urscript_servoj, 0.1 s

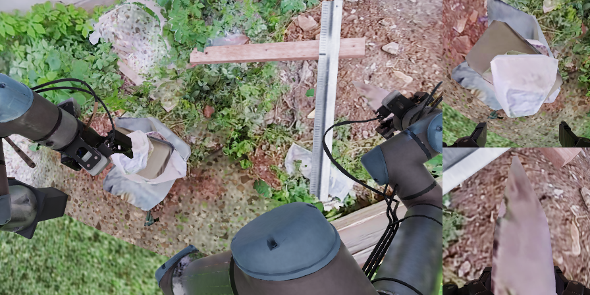R joints 53 -49 98 -152 -76 79, 671 -643 83, 32 5 -95, 87 -42 27, 74. L joints 32 -89 113 -118 -109 82, 293 -5 303, -25 -23 -94, 65 -76 2, 87. Camera 405 -364 955, 1 18 -98, 33 -93 -17
servoj([0.9222, -0.8623, 1.7105, -2.6563, -1.3314, 1.3849]) # right
rq_move(39) # right
servoj([0.5621, -1.5474, 1.9766, -2.0680, -1.9055, 1.4288]) # left
rq_move(3) # left

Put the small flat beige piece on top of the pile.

servoj([0.9223, -0.8676, 1.7122, -2.6549, -1.3314, 1.3851]) # right
rq_move(157) # right
servoj([0.5634, -1.5496, 1.9761, -2.0663, -1.9050, 1.4258]) # left
rq_move(0) # left
